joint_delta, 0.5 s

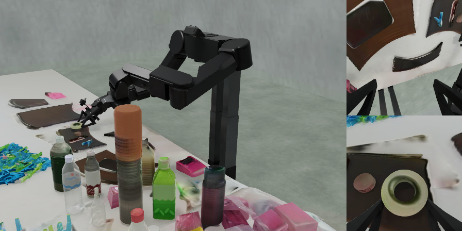R joints -10 39 5 -66 -38 11 24, 605 -482 41, 81 0 -58, 0 -100 0, 62. L joints 76 -15 -76 85 110 66 -68, 580 -14 247, -13 -37 -92, 3 -93 36, 85. Torso joints 60. Base. Camera 1202 1429 800, -50 -80 -34, -85 53 0

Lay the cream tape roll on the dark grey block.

R497495506521505506486489 L500500500500500500500501 B500500500
